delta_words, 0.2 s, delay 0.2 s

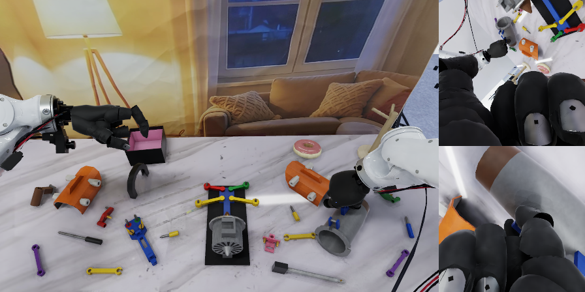R 338 619 387, 42 90 -12, 61 -38 -69, 7, tips -48 -121 187, -38 -134 192, -50 -116 104, -25 -109 113, -14 -106 108. L -192 374 401, 80 36 -48, 44 20 88, 43, tips -29 113 211, -14 155 213, -23 116 122, -2 109 119, 11 106 111. Camera 703, -1 70 71, 100 2 0

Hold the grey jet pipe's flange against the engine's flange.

R left 23 up 53 away 9 tipaway 2 ccw 5 tipleft 2 close 7t500500500i500500500 L right 0 open 3t500500500i500499500
